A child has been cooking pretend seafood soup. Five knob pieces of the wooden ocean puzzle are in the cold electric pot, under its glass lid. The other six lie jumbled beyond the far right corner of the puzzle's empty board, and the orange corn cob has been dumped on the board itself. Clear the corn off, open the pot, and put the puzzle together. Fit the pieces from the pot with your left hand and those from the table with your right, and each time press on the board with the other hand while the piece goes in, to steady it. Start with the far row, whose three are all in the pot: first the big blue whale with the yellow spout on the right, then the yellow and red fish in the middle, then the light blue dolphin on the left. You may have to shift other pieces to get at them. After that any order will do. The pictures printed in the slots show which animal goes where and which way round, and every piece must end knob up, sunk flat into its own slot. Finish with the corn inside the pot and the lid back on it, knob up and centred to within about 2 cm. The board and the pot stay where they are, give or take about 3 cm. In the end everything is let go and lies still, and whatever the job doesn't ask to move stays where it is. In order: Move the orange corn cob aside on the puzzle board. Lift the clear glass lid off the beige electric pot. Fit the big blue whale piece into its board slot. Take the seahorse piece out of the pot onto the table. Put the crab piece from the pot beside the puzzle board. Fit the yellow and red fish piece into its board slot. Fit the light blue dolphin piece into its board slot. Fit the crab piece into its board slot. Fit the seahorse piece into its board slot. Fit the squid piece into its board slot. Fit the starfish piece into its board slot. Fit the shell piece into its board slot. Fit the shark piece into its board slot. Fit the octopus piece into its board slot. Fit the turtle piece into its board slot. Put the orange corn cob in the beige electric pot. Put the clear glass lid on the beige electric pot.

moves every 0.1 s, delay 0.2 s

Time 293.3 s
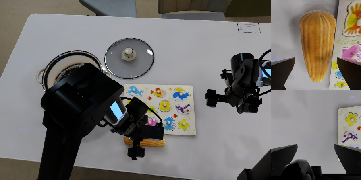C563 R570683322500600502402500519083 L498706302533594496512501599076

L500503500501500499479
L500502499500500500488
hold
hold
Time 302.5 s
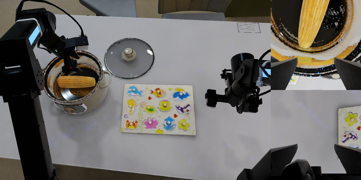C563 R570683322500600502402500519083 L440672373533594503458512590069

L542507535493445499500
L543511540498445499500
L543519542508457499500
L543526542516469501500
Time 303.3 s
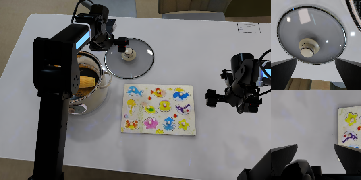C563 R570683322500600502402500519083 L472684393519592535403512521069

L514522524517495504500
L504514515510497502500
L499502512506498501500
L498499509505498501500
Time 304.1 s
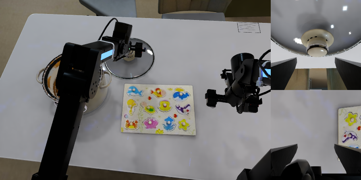C563 R570683322500600502402500519083 L482696403511580559402500518069

L499500503
L499502501
hold
hold
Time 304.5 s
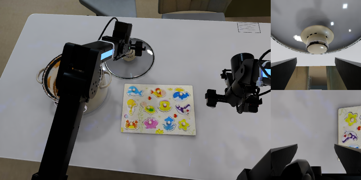C563 R570683322500600502402500519083 L482695405511579561402500518069

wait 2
L500506500
L500513500
L500519500
L500520500
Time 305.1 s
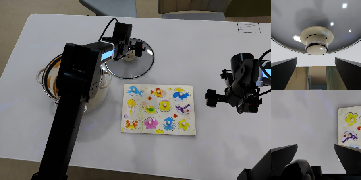C563 R570683322500600502402500519083 L482696405511579561402500517069

L501515501
L501510501
L502503502501500500478
L502499501501500500478
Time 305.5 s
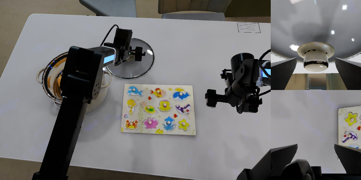C563 R570683322500600502402500519083 L482704404511579560401500517069

L502499500500500500488
L502499500
hold
hold
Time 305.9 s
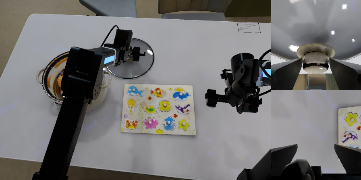C563 R570683322500600502402500519083 L482704405510578561401500517048

L501501498
L501500499500500500477
L500500499500500500477
L500500500500500500482
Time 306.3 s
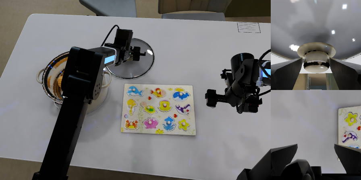C563 R570683322500600502402500519083 L482704405510579561401500517046

L501500500500501500482
L501500500500500500482
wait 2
L501496500
L501492500
L500483499
L500474500
L501472505
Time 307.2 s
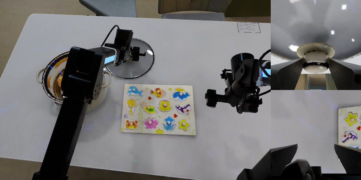C563 R570683322500600502402500519083 L482704404510579560401499517043

L502470510504500499490
L503473513506500498490
L503476514507500498490
L502479514507500498490
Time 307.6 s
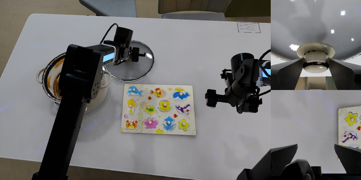C563 R570683322500600502402500519083 L482701401509583555401499517043

L502479514507500499490
L502478515507500498490
L502478515507500498490
L502481514507500499490
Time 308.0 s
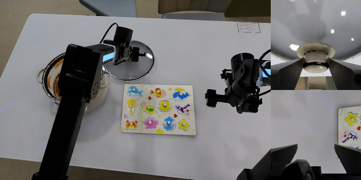C563 R570683322500600502402500519083 L482701400509583555401500517043

L501488510505500499490
L500495504
hold
hold
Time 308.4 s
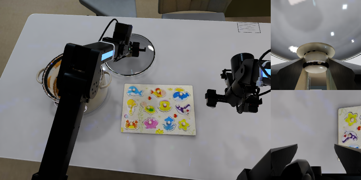C563 R570683322500600502402500519083 L482696404511579561401500517043

hold
L502491496
L505482491500498500490
L512463484500497500490
L519450478500497500490
L522444474500496499490
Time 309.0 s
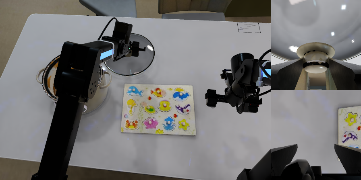C563 R570683322500600502402500519083 L483692402509579560401499516043

L521445473500496499490
L505457468498495500490
L492467465498494501490
L470483461498493502490
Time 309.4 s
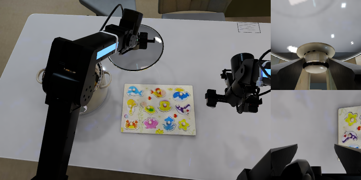C563 R570683322500600502402500519083 L491667391509578562401501513043

L457494458499494502490
L450498459499494501490
L449497461501495500490
L453494462502496499490
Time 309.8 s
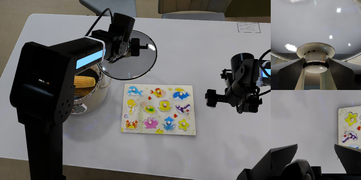C563 R570683322500600502402500519083 L477662374503580560400499505043

L456494462502497499490
L456495461501497500490
L454496460501497500490
L455498471501497500490
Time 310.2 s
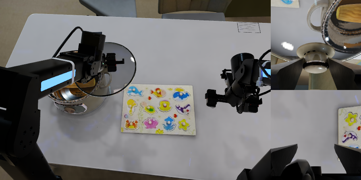C563 R570683322500600502402500519083 L460660360500579561400500500043

L456499482501497500490
L458500510
L460501532501499500490
L468507538501499500490
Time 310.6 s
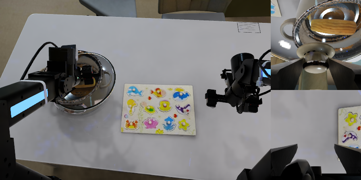C563 R570683322500600502402500519083 L442659350496579561400500494043

L476512531
L491516516
L499516506
L504510502
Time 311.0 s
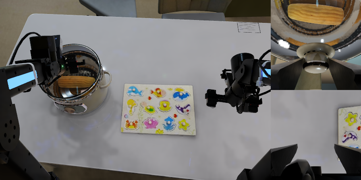C563 R570683322500600502402500519083 L428662362493579561400498490043

L504505502
L503503501
L503503501
L503503501
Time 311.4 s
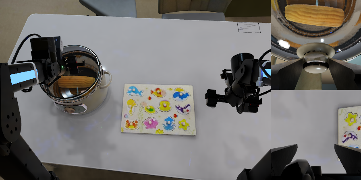C563 R570683322500600502402500519083 L428664363494579562400499491043

L503503500
L503502500
L502501501
hold
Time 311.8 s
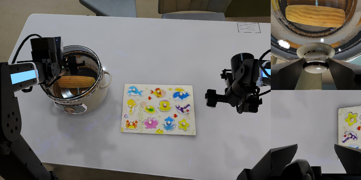C563 R570683322500600502402500519083 L429664363494579562400499492043

hold
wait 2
L501503498
L502507496
L502510496
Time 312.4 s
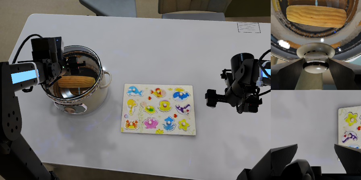C563 R570683322500600502402500519083 L429665363495579562400500492043

L500511498
L499508500
L499507500
L499506499
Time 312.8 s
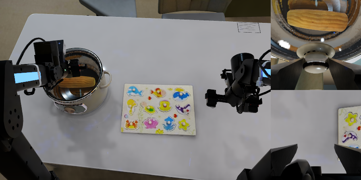C563 R570683322500600502402500519083 L429668362495579561400500493043

L499506499
L499505498500498500522
L500504498499498500522
L500505496498499500517
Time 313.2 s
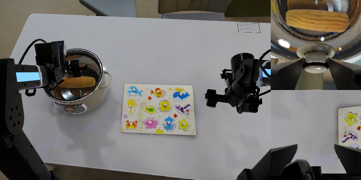C563 R570683322500600502402500519083 L429669363495578562400500493046

L499510490495499500500
L499512488494499500500
L499512488494499499500
L499509490495499499500
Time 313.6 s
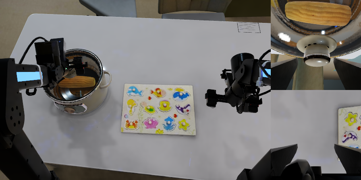C563 R570683322500600502402500519083 L430667365495576565400500493064

L499506494497499500500
L499504497
L500492498
L500481498
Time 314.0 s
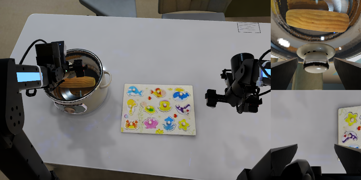C563 R570683322500600502402500519083 L429669363495578562400500492064

L500471500
L500470501
L495481491
L490490482
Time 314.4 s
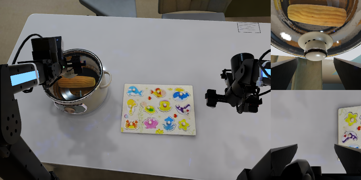C563 R570683322500600502402500519083 L429662363494578562400499492064

L485494476
L487492476
L489492480
L492493484
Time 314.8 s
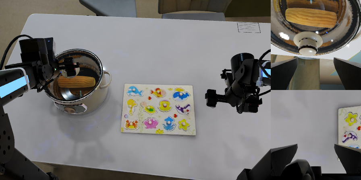C563 R570683322500600502402500519083 L425658356493579561401500490064

L494495487
L496496492
L497497494
L498496494
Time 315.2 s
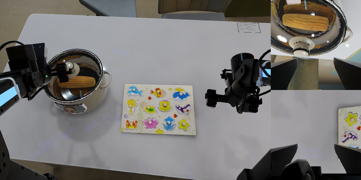C563 R570683322500600502402500519083 L421656349493579561401499490064

L498496494
L498496494
L497496494
L497496494
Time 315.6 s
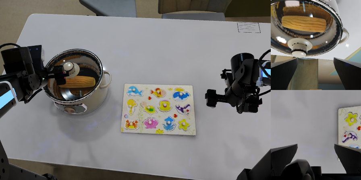C563 R570683322500600502402500519083 L419655347494579561400500490064

L499497496
L501498498
L502498500
L501498501
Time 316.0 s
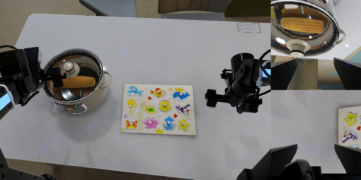C563 R570683322500600502402500519083 L418655345494579561400500490064

L501498501
L501498501
L501498501
hold
hold
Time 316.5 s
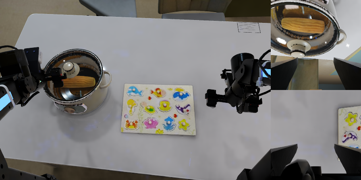C563 R570683322500600502402500519083 L419654345494579562400500491064

hold
hold
hold
hold
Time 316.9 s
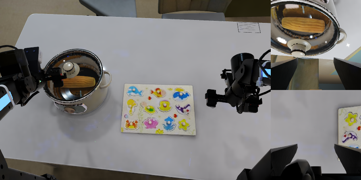C563 R570683322500600502402500519083 L419654345494578562400500491064

hold
hold
hold
hold
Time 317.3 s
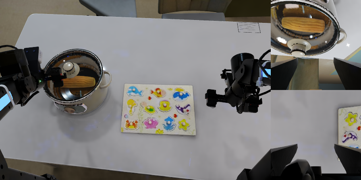C563 R570683322500600502402500519083 L419654345494578562400500491064

hold
hold
hold
hold
